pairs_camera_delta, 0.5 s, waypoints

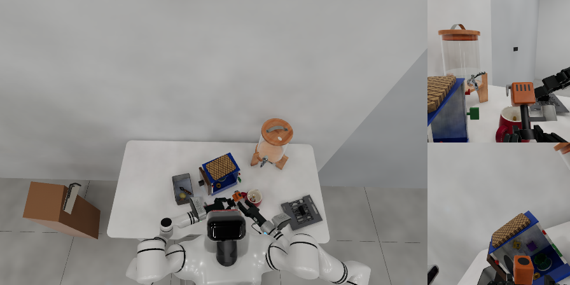R 142 288 1215, -59 -53 61, 71 2 70, 49. L 78 299 1271, 88 -22 42, 41 79 -46, 26. Camera 1396, 0 -50 -87

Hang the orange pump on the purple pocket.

R: position x=-25 y=-23 z=+24 grip=-1 | L: position x=+1 y=-1 z=-1 rotation rx=+0.2 ry=+0.2 rz=+0.1 grip=-26
